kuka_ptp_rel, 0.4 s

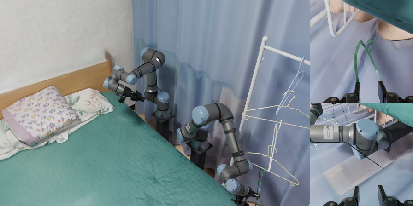R joints -76 -92 -88 -138 139 -32, 318 -100 409, -66 62 -43, -1 -57 -82, 31. L joints -15 -122 -100 -50 137 56, 95 852 92, -71 16 -68, 16 -91 -38, 30. Camera 1254 1326 1598, -48 -65 -58, -81 59 0

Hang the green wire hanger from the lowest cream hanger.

R: GRIP(30.2)
L: PTP_REL {A1 -0.28, A2 0.27, A3 0.00, A4 -0.58, A5 -0.01, A6 -0.41}
